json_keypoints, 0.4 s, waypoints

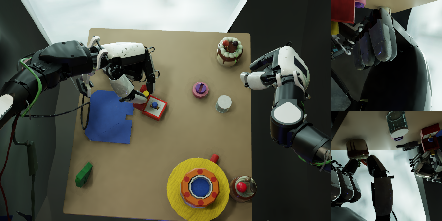R 548 -197 69, 56 76 -34, -77 63 13, 18, tips 44 95 65, 45 51 70, 22 75 5, 35 74 -9, 46 75 -28. L 469 45 78, -58 -80 -12, 80 -55 -25, 13, tips 40 -93 70, 39 -53 72, 22 -73 14, 36 -74 -2, 50 -73 -16. Camera 174 10 870, 31 -1 -95, 5 -100 3
{"right": {"points": [480.3, -287.1, 109.9, 561.9, -208.4, 66.4, 533.1, -184.7, 71.5], "thumb": [43.8, 95.3, 64.5], "index": [45.3, 51.5, 70.1], "middle": [21.8, 74.6, 5.1], "ring": [35.0, 74.5, -8.8], "little": [46.2, 74.6, -28.1]}, "left": {"points": [539.2, 140.9, 92.5, 482.5, 35.5, 73.7, 455.8, 53.7, 81.9], "thumb": [39.7, -93.3, 69.8], "index": [38.7, -52.6, 71.7], "middle": [21.9, -73.2, 13.8], "ring": [35.5, -74.0, -1.8], "little": [50.4, -73.1, -16.1]}}

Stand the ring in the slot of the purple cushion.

{"right": {"points": [480.3, -287.2, 109.9, 564.4, -210.4, 66.0, 530.6, -182.7, 71.9], "index": [45.2, 52.3, 69.8]}, "left": {"points": [545.8, 155.6, 68.5, 484.0, 52.3, 72.1, 468.2, 63.8, 76.4], "thumb": [39.7, -93.4, 69.9]}}
